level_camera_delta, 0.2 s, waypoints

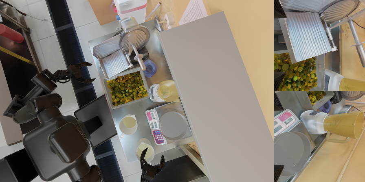R 122 990 -345, 38 59 71, 92 -13 -38, 103. L -314 1066 197, 78 59 20, 26 0 -97, 103. Camera 1362, 0 100 5, 100 0 0

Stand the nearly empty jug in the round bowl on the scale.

R470517552492487507500
